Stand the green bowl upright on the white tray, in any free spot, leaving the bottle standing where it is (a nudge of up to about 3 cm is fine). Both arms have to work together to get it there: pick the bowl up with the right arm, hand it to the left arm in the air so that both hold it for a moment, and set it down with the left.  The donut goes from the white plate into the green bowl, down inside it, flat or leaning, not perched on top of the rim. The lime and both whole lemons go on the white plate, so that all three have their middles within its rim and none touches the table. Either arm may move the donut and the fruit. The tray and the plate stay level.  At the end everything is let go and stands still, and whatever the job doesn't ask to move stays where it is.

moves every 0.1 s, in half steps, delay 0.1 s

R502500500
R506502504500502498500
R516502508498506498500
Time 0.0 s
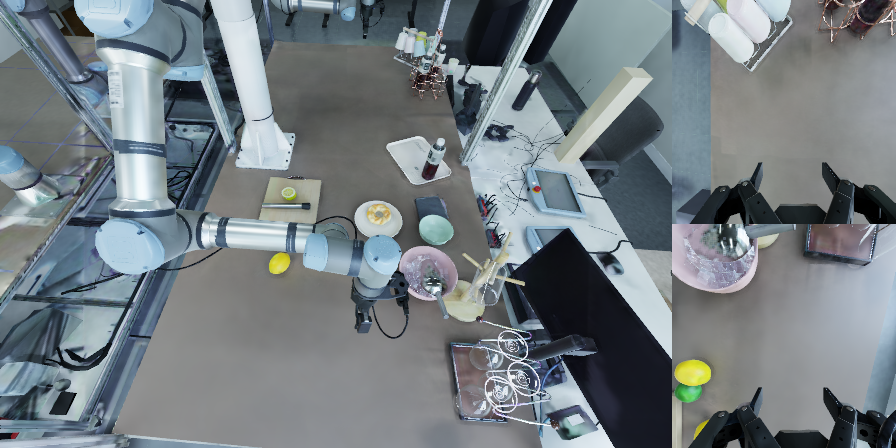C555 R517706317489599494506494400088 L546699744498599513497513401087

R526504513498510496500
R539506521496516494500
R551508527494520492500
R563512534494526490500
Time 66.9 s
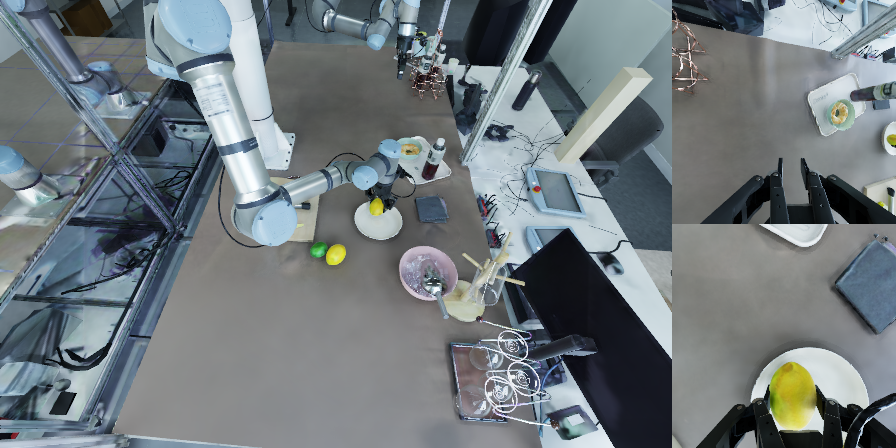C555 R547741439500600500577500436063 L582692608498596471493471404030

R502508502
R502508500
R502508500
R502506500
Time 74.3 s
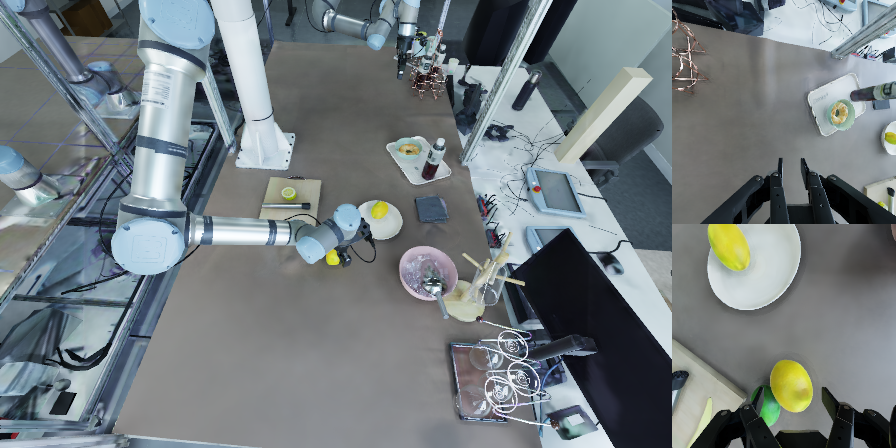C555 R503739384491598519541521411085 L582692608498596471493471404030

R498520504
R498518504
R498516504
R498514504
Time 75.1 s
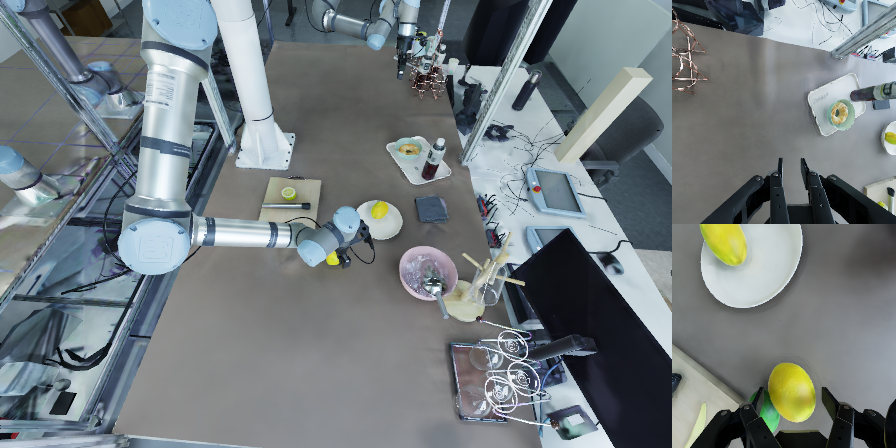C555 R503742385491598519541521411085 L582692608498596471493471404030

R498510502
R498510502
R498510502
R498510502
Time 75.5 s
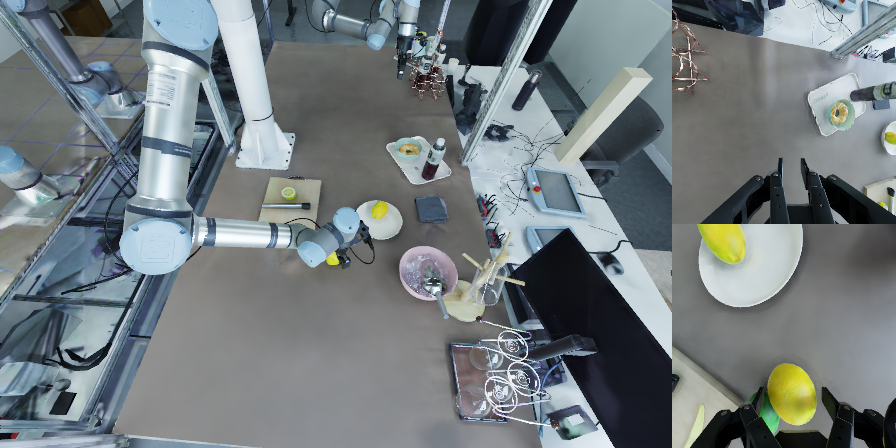C555 R503743385491598519541521411085 L582692608498596471493471404030

R498508502
R498508502
R498508502
R498508502
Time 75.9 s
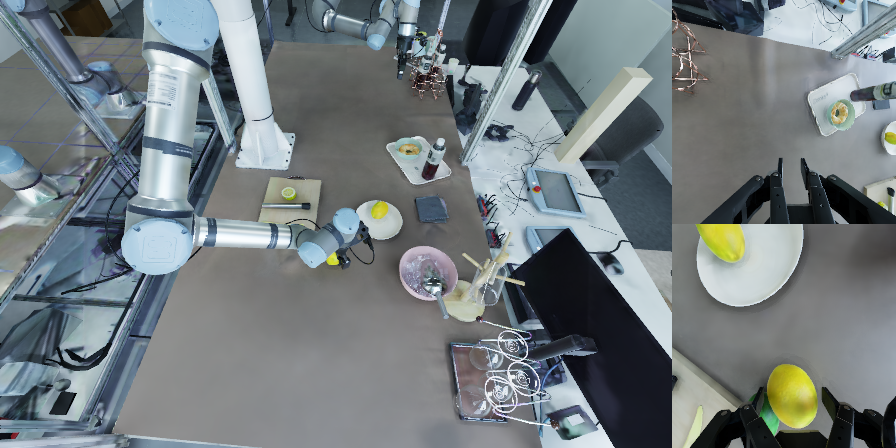C555 R503744385491598519541521411085 L582692608498596471493471404030

R498506502
R498504502
hold
hold
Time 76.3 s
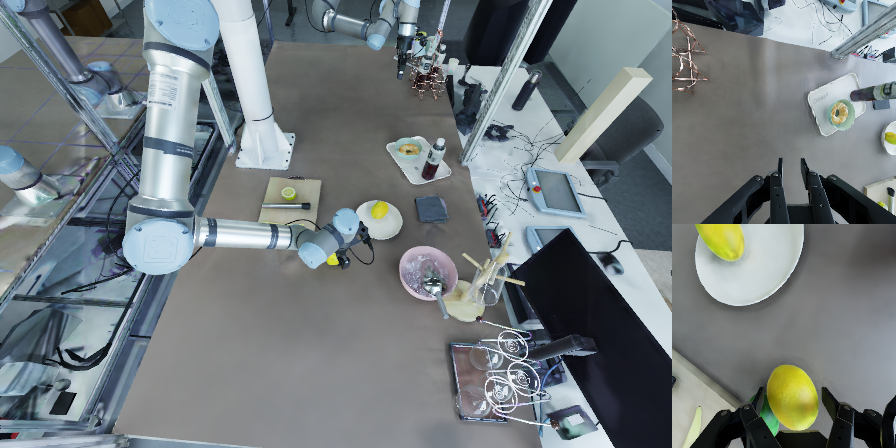C555 R503745385491598519541521411085 L582692608498596471493471404030

hold
R500500500500500500460
R500500500500500500460
R500500500500500500460
hold
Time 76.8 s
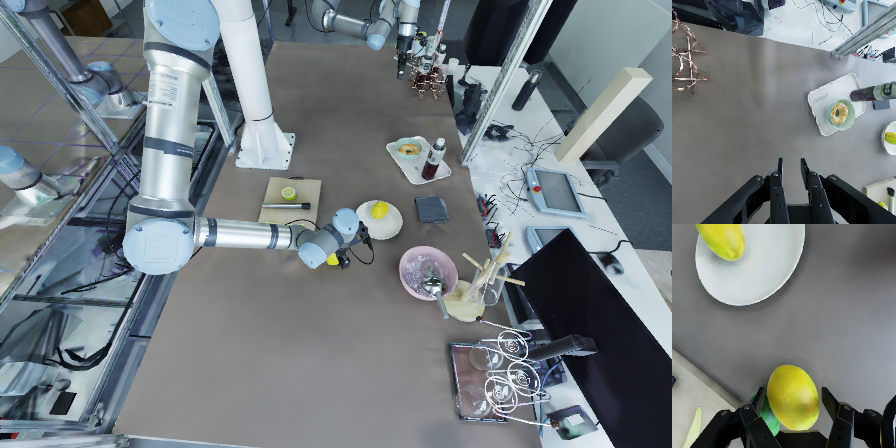C555 R503745386491598519541521411071 L582692608498596471493471404030

R500498500500500500460
R500496498500500500460
R500484498500500500460
R500470498500500500460
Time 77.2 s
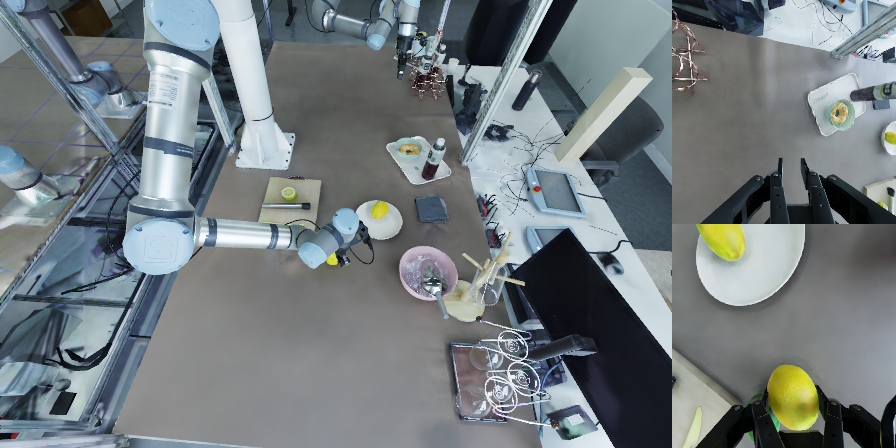C555 R503745386491598519541521411066 L582692608498596471493471404030

R510448506500486500490
R518428516500472500490
R539412535500456500490
R557400553500444500490
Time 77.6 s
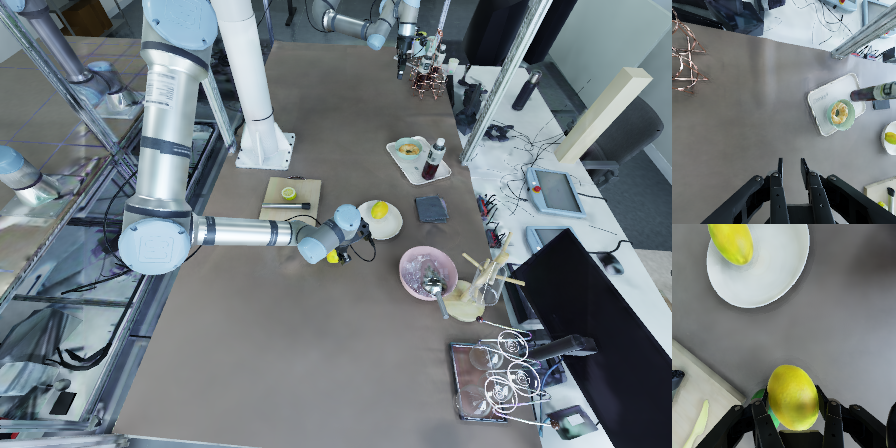C555 R504739386490598518547521414066 L582692608498596471493471404030

R572400566500438500490
R578404572500434500490
R562428556500448500490
R541450539500464500490
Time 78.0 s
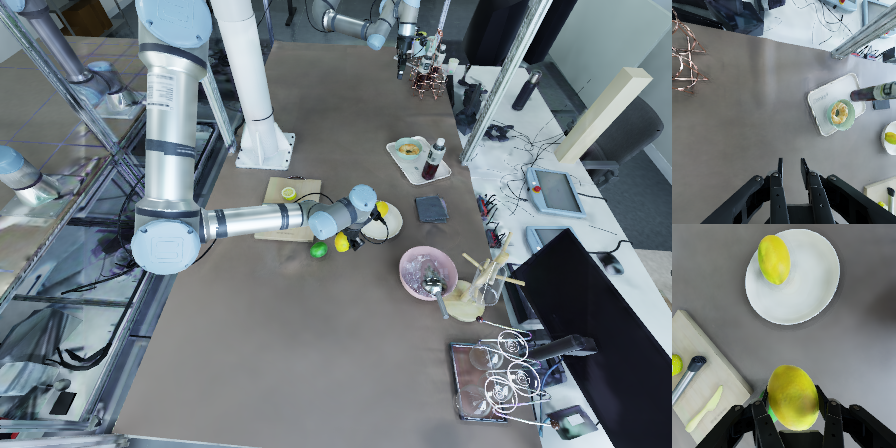C555 R512728394485598515568521429066 L582692608498596471493471404030

R525470523500480500490
R512484512500490500490
R506490506
R504494502
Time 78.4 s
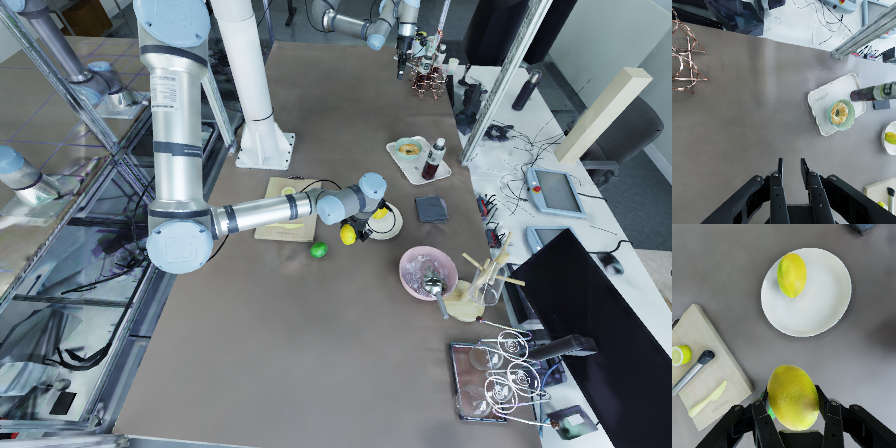C555 R515724397484598513573521435066 L582692608498596471493471404030

R502496500
hold
hold
hold
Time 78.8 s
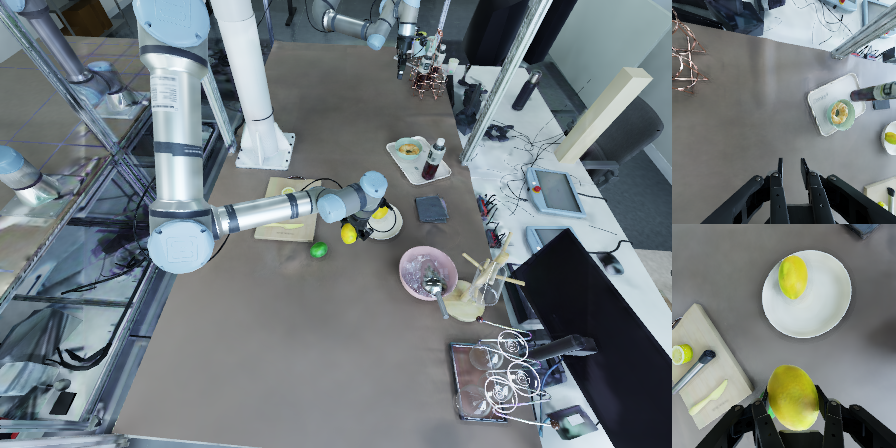C555 R516724397484598513574521436066 L582692608498596471493471404030

hold
R531516523500498500490
R596546580500490500490
R658570642500480500490
R642564632500482500490
R636558636500482500490
R589538598500488500490
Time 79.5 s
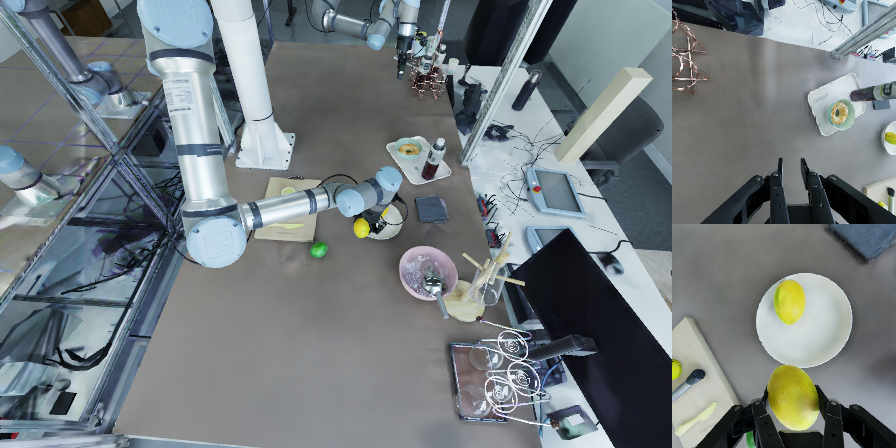C555 R534731413484598512578521441066 L582692608498596471493471404030

R556524565500492500490
R529514537
R512510518
R504506510
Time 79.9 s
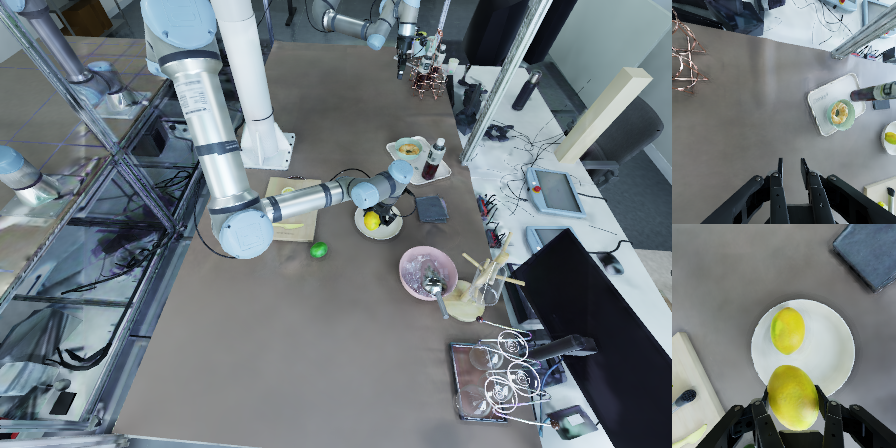C555 R539733418483598512579520443066 L582692608498596471493471404030

R500506504
R500504502
hold
hold
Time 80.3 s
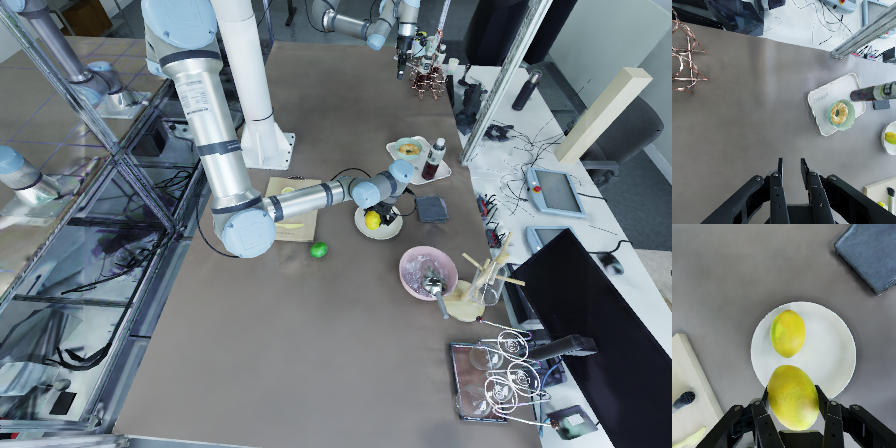C555 R539734419483598512580521443066 L582692608498596471493471404030

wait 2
R496506500500486500490
R494512502500470500490
R492518504500456500490
R492522504500448500490
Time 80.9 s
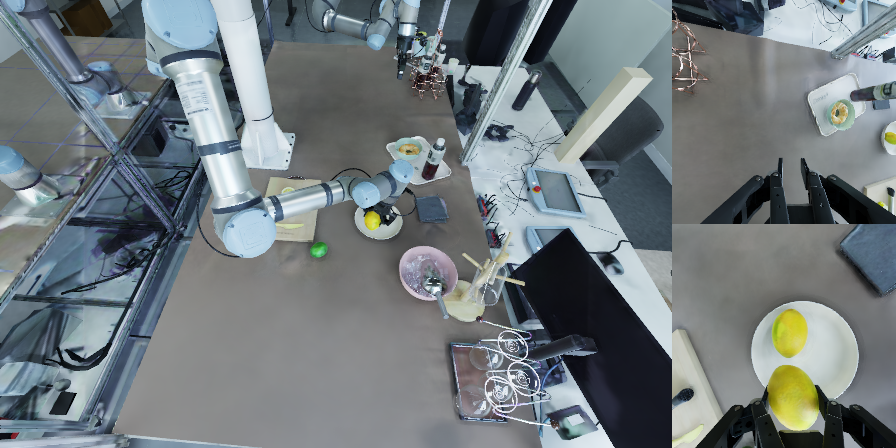C555 R538735419482598510585521452066 L582692608498596471493471404030

R494518504500458500490
R496518502500470500490
R498518502500482502490
R498518500500490502490
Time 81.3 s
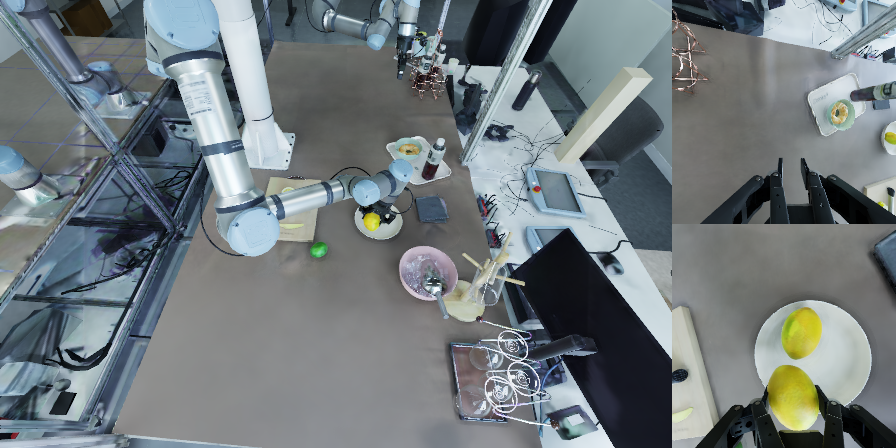C555 R538737419481598508591521464066 L582692608498596471494471404030

R500518500
R500516500
R500516500
R500514502
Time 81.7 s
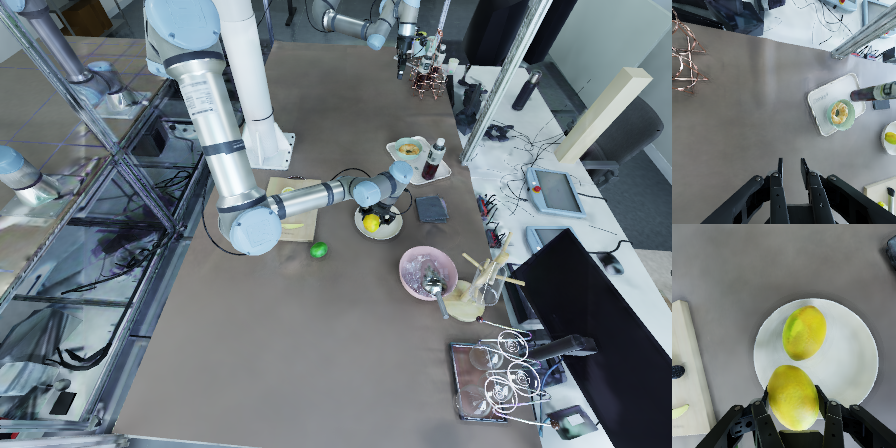C555 R538740419480598507592521466066 L582692608498596471494471404030

R500512502
R500512502
R500510500
R500510500
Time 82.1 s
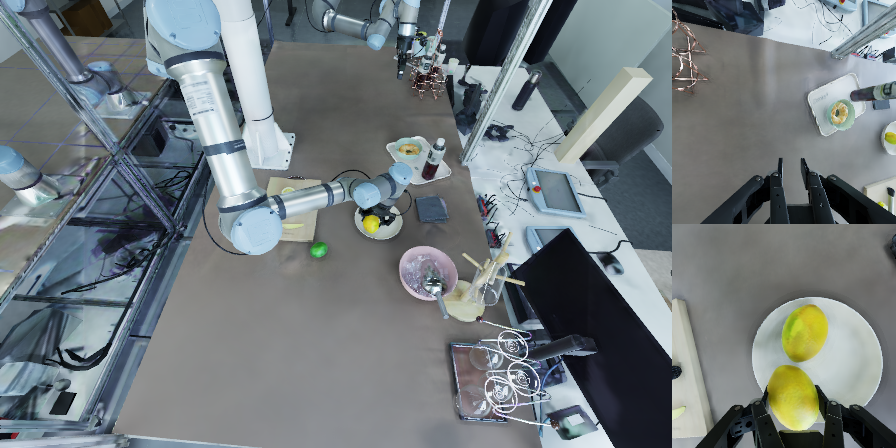C555 R538741420480598507592521467066 L582692608498596471494471404030

R500508500
R502508500
R502508500
R502508500
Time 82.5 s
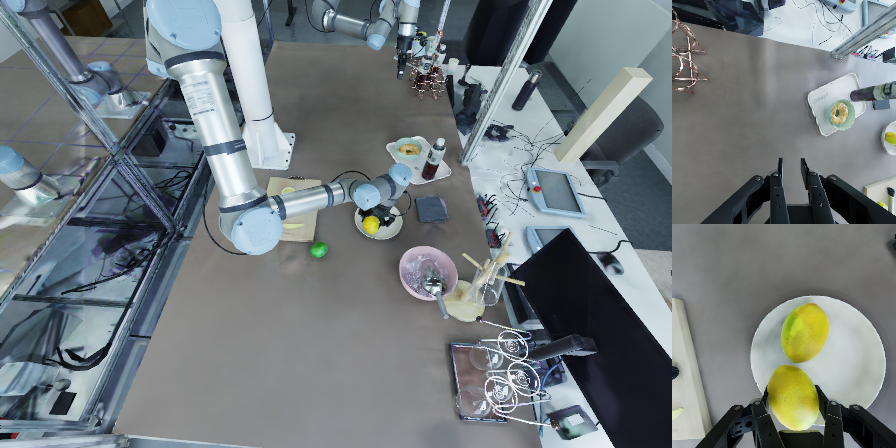C555 R538742419480598507592521467066 L582692608498596471494471404030

R500508500
R500508500
R500508500
R500508502
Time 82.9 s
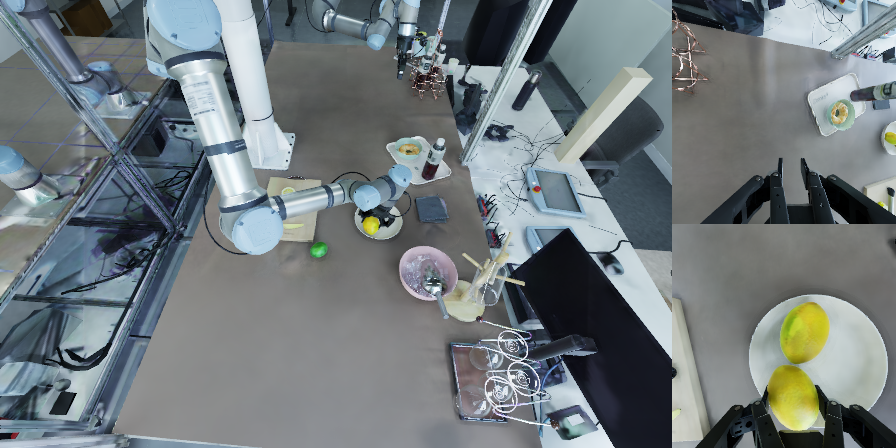C555 R538743419480598507592521467066 L582692608498596471494471404030

R500506502
R500504502
hold
hold
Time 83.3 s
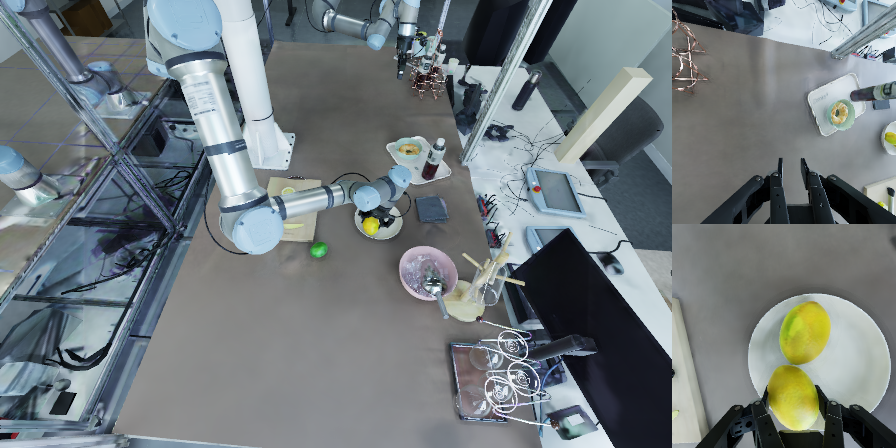C555 R538744420480598507592521467066 L582692608498596471494471404030

hold
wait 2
R500500500500502500522
R500500500500500500522
R504484498500500500522
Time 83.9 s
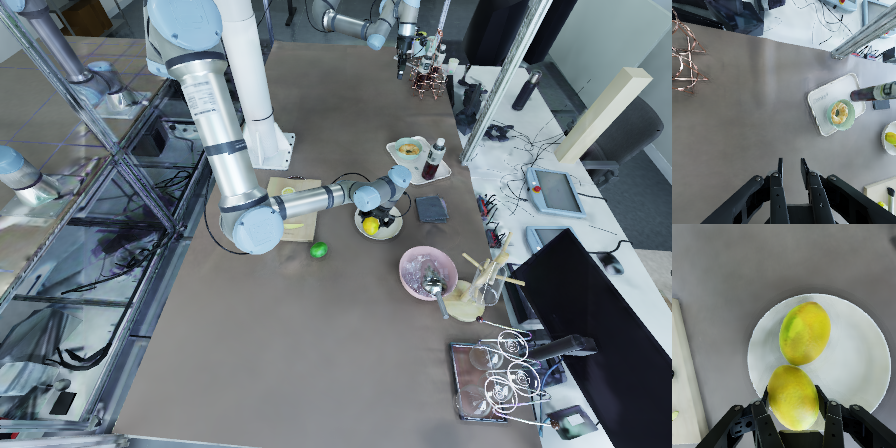C555 R538744420480598507592521466066 L582692608498596471494471404030

R506470496500500500522
R502436492496512492518
R500406486494524486500
R473380471489536478500
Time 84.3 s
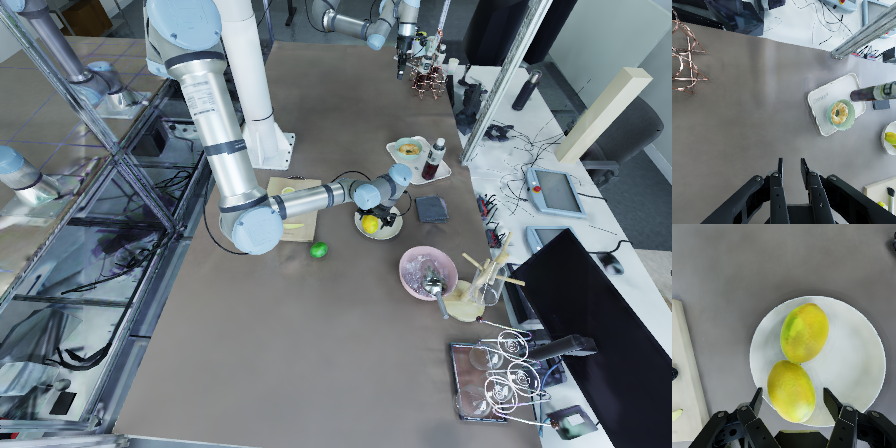C555 R538740419481598507591520464088 L582692608498596471494471404030

R449364457485544474500
R427364446483550472500
R410372440483552470500
R427404452487540476500
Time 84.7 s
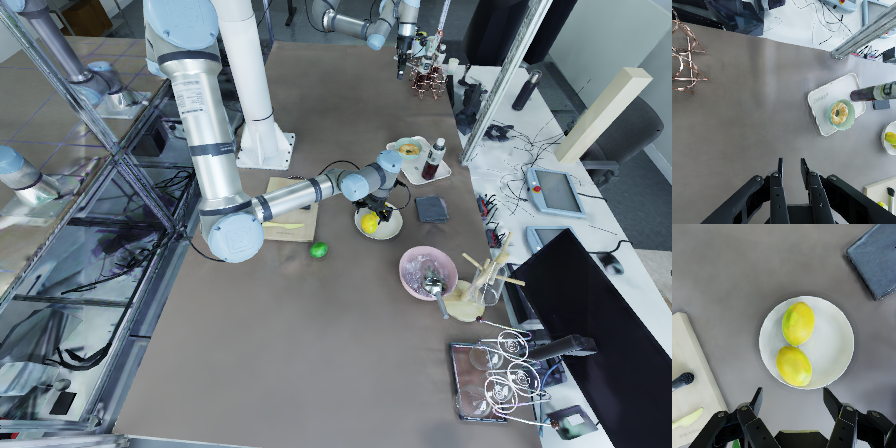C555 R531724414493600503584508447088 L582692608498596471494471404030

R447434467492528484500
R469462481496516490500
R486480492498508496500
R492490496
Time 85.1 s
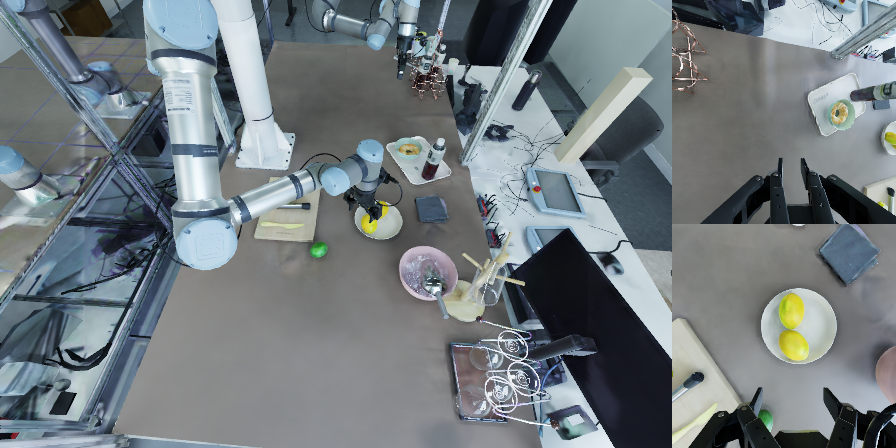C555 R525717410500600500578500437088 L582692608498596471494471404030

R496494498
R498498500
hold
hold
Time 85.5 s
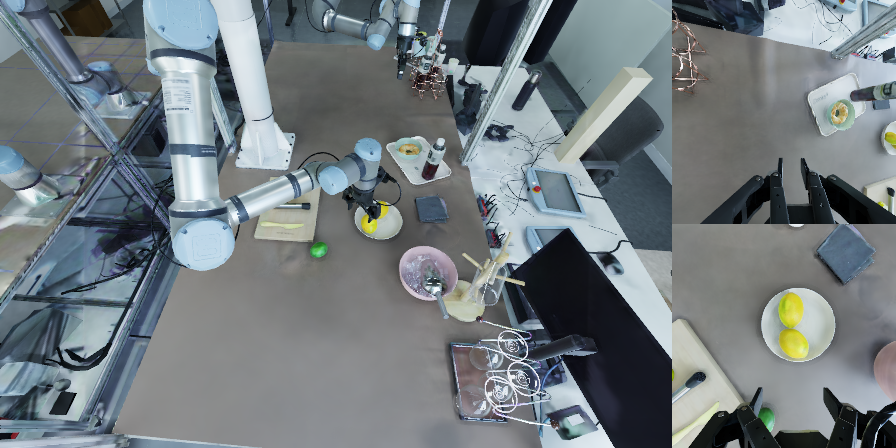C555 R525716410500600500577500437088 L582692608498596471494471404030

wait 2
R492510496
R466534483
R427564464
R382592441
R344608422
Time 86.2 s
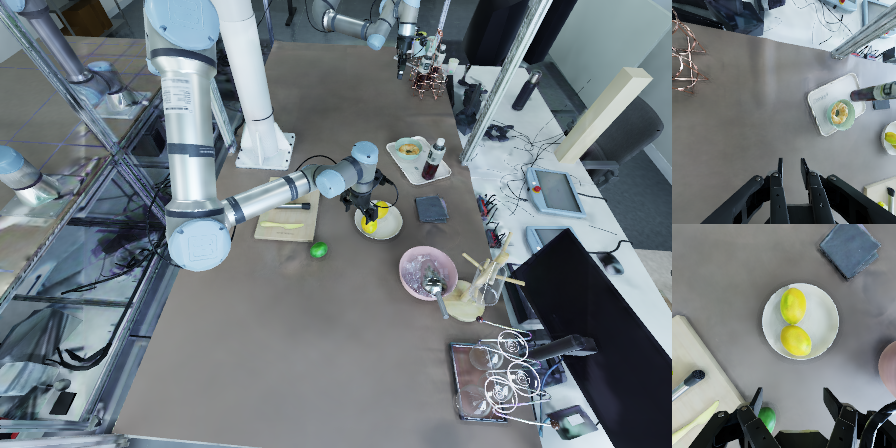C555 R517723407500600500578500437088 L582692608498596471494471404030

R320608409
R313594403
R328572408
R362548426
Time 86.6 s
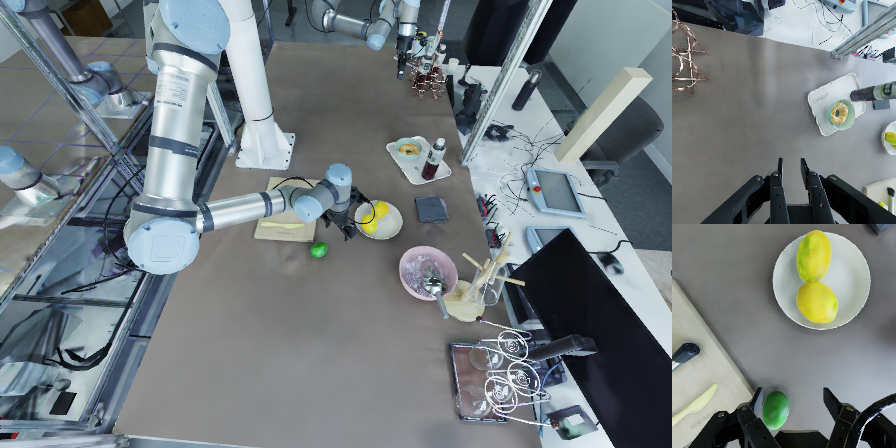C555 R496735396500600500578500437088 L582692608498596471494471404030

R407528450
R443514469
R472506485
R486502492
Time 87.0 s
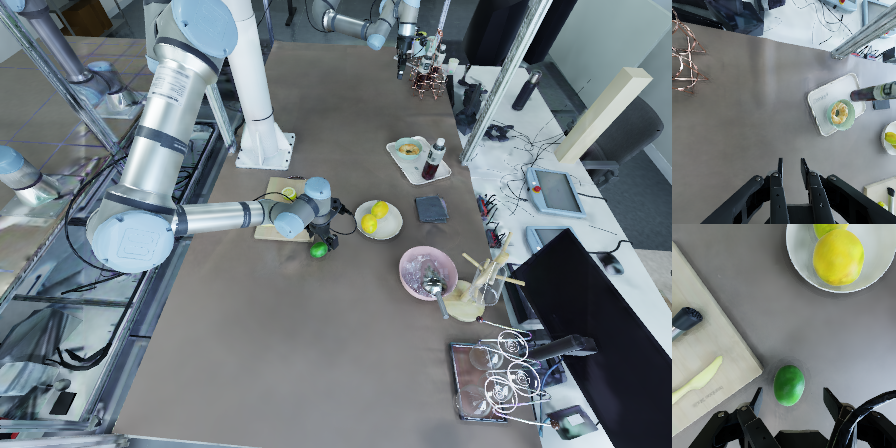C555 R488737392500600500578500437088 L582692608498596471494471404030

R494500496
hold
hold
hold
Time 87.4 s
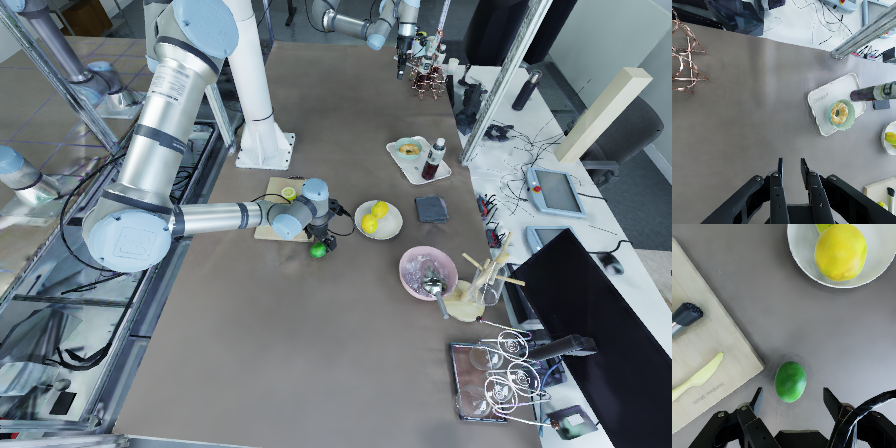C555 R487737391500600500578500437088 L582692608498596471494471404030

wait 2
R500508500500504500492
R498516500500506500492
R498522500500510500492
R498524500500510500490
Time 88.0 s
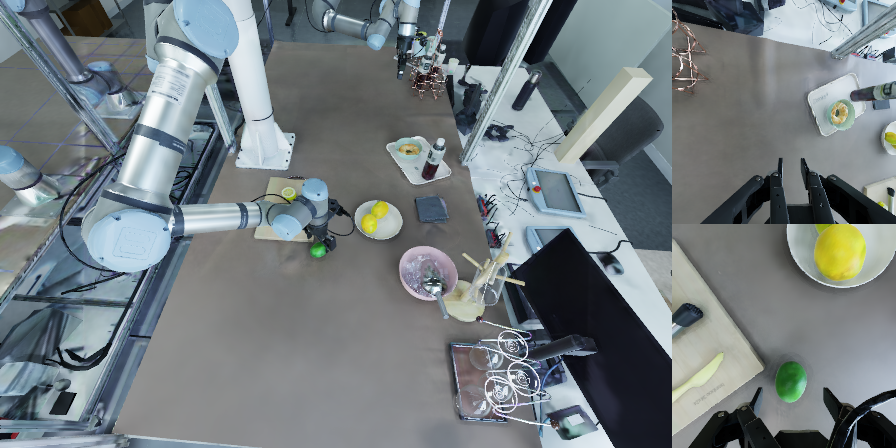C555 R487738391500600500576500436081 L582692608498596471494471404030

R498524500500508500500
R500522500
R500522500
R500520500
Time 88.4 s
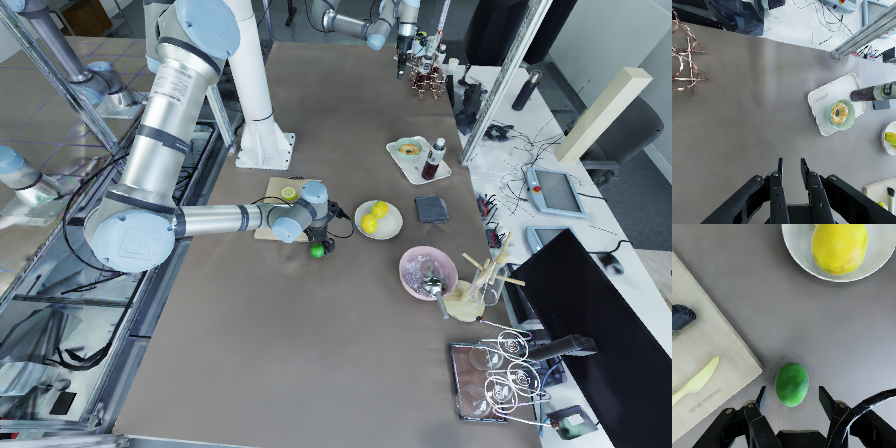C555 R486741391500600500574500433078 L582692608498596471493471404030

R500520500
R500518500
R500516500
R500514500
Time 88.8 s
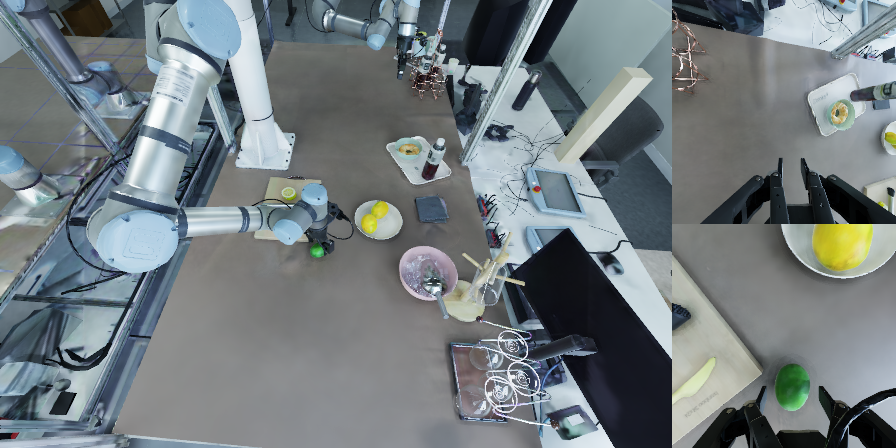C555 R486743391500600500574500433078 L582692608498596471493471404030

R500514500
R502512500
R502512500
R502510500
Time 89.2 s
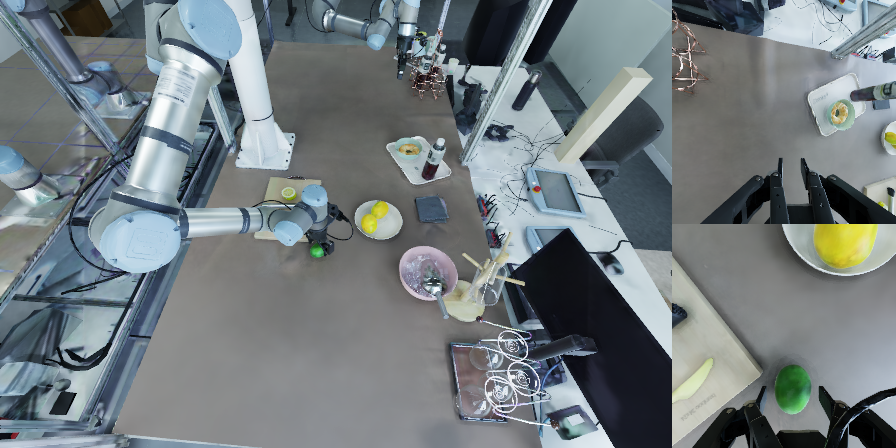C555 R486744391500600500574500433078 L582692608498596471493471404030

R500510500
R500510500
R500510500
R500510500
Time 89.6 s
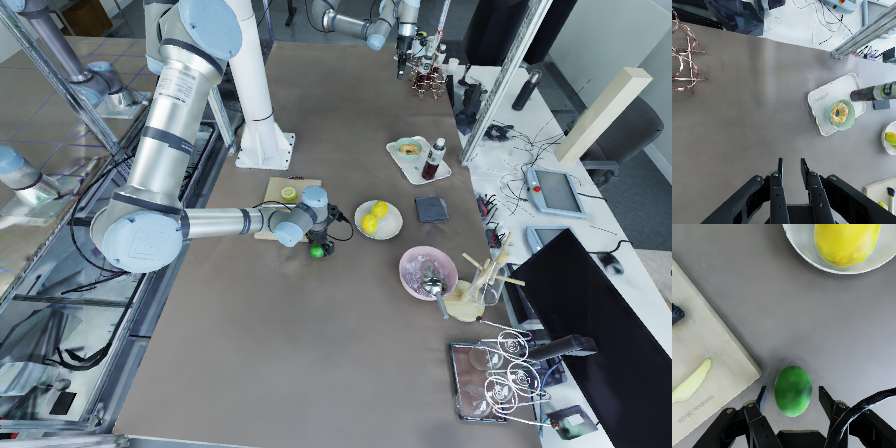C555 R486745391500600500574500433078 L582692608498596471493471404030

R502510500
R502510500
R502510500
R500510500
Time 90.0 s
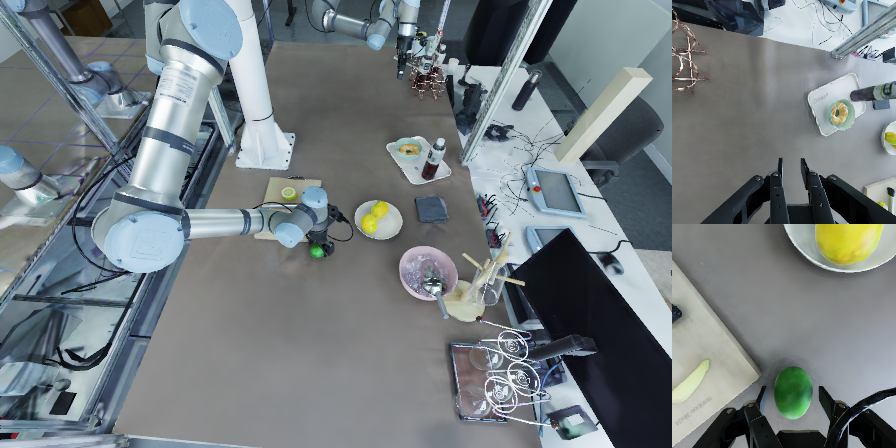C555 R486746391500600500574500433078 L582692608498596471493471404030

R500508500
R500506500
hold
hold
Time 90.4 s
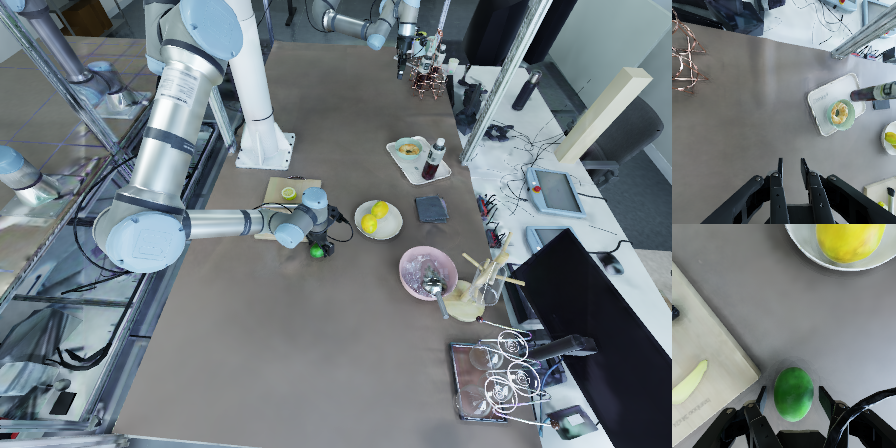C555 R486747391500600500574500433078 L582692608498596471493471404030

hold
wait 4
R500498500500500500460
R500498500500500500460
R500498500500500500460
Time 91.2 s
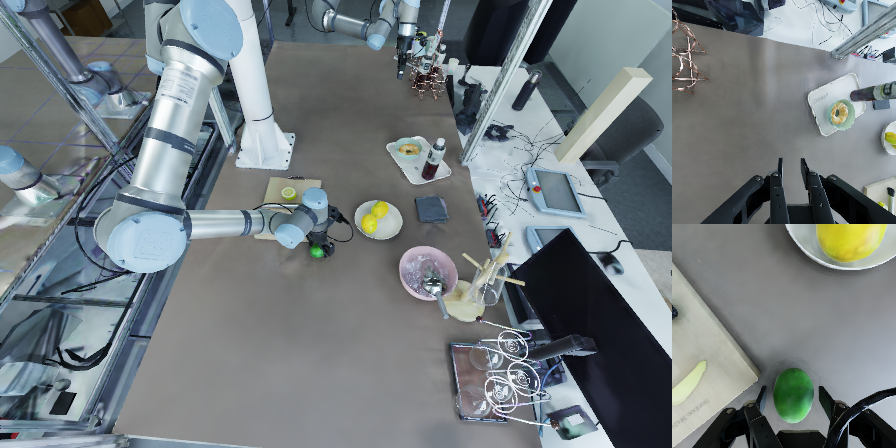C555 R486747391500600500574500433078 L582692608498596471493471404030

hold
R500498500500500500460
R500498500500500500460
R500484498500500500460
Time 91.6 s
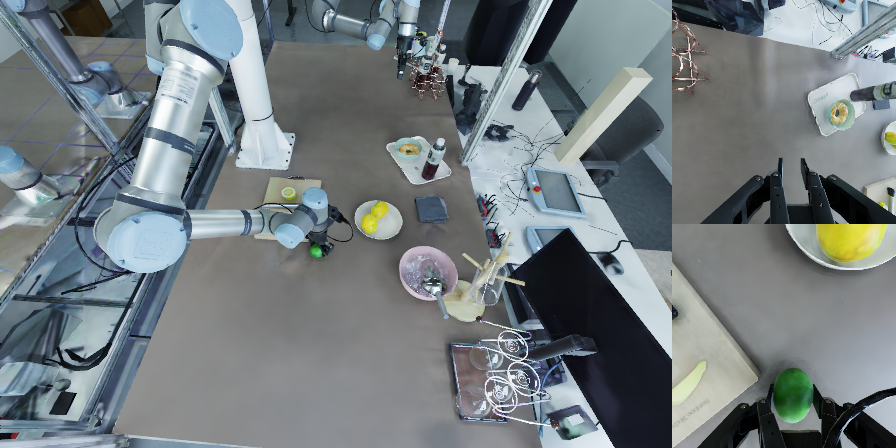C555 R486747391500600500574500433056 L582692608498596471493471404030

R500470498500500500460
R512444500500516500490
R524420501500532500490
R552398507500548500490
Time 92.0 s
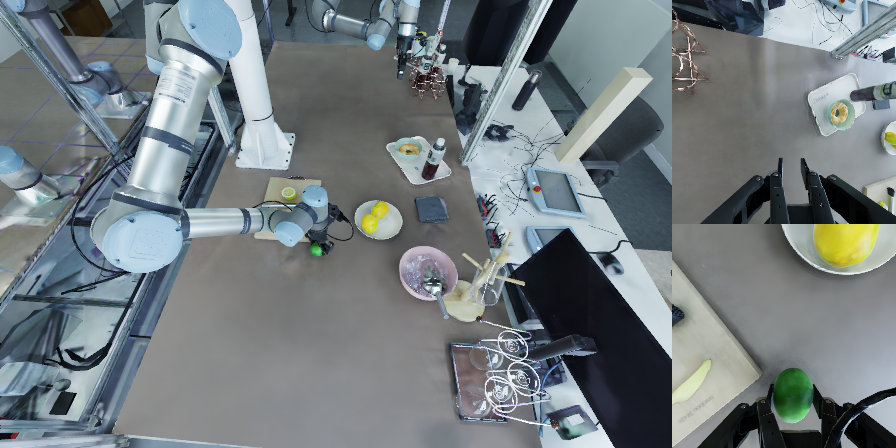C555 R487742391500600500572500431056 L582692608498596471493471404030

R574382510500558500490
R598376513500564500490
R617376519500566500490
R629378519500568500490
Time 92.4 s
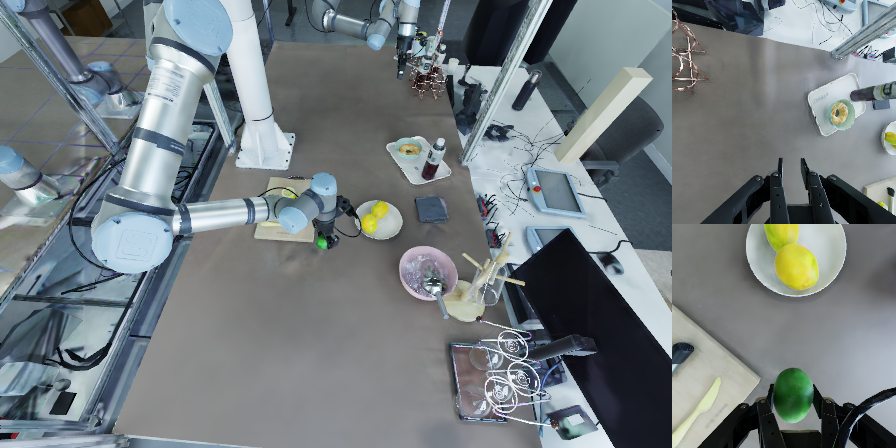C555 R498727393500600500550500414056 L582692608498596471493471404030

R637382520500568498490
R637390520500570498490
R635396518500570498490
R600424513500552500490
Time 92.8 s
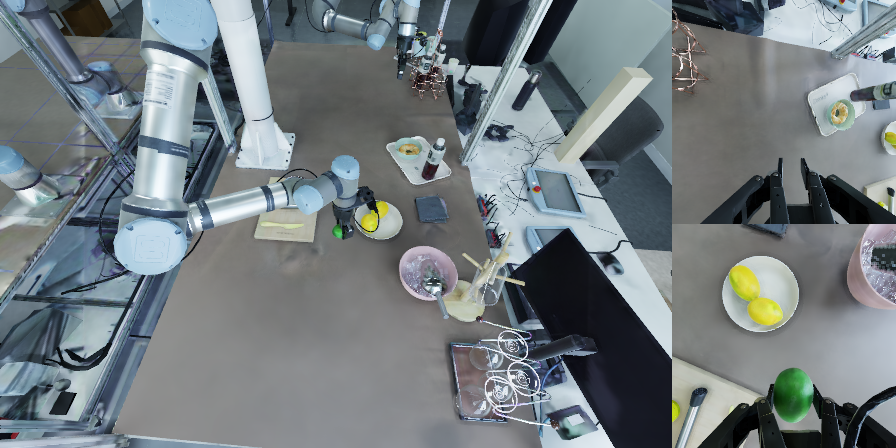C555 R513715395500600500527500404056 L582692608498596471493471404030

R568450508500536500490
R538472503500520500490
R520488501500510500490
R510494500
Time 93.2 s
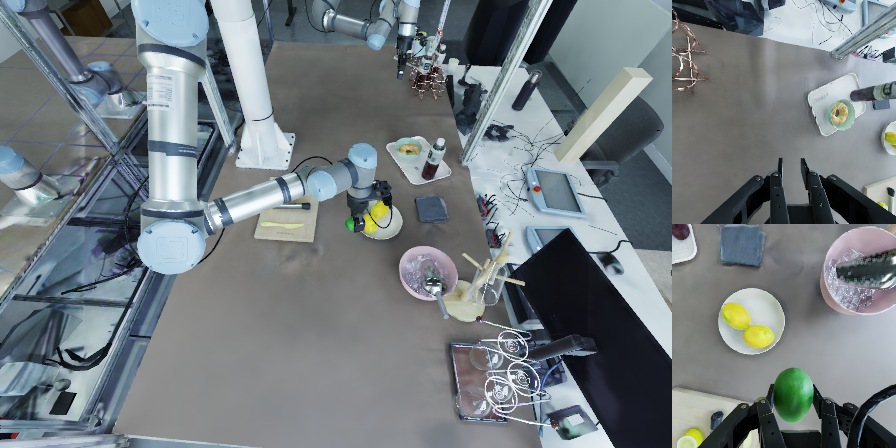C555 R520709396500600500513500401056 L582692608498596471493471404030

R504498500
hold
hold
hold
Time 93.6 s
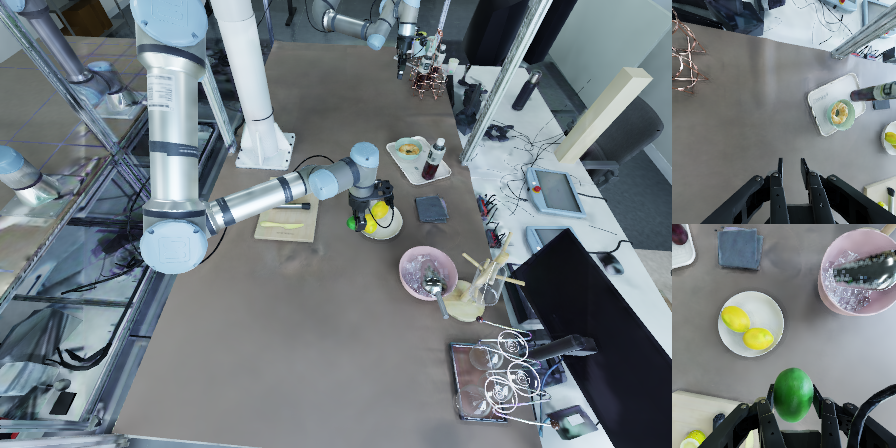C555 R521709396500600500512500401056 L582692608498596471493471404030

hold
R510510504500502500490
R538532517500510500490
R581562538500520500490
R622594567500530500490
R655618594500538500490
R671628618500544500490
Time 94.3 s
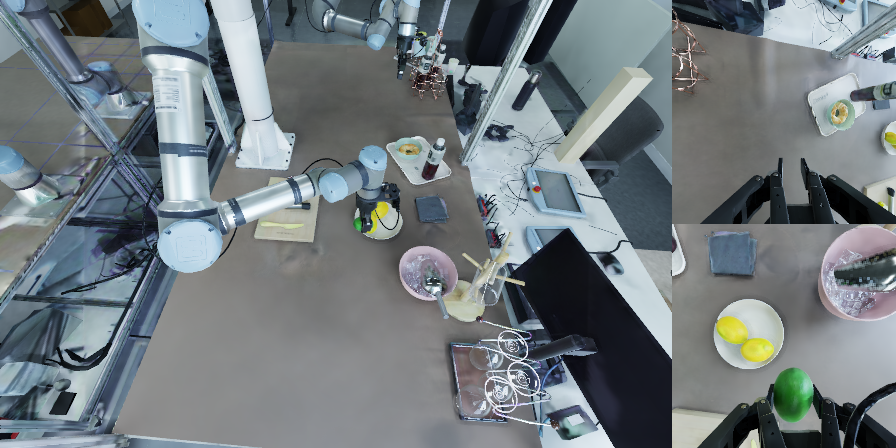C555 R534719402500600500500500400056 L582692608498596471493471404030

R670626632500544500490
R651612630500540500490
R617586609500532500490
R576556576500522500490
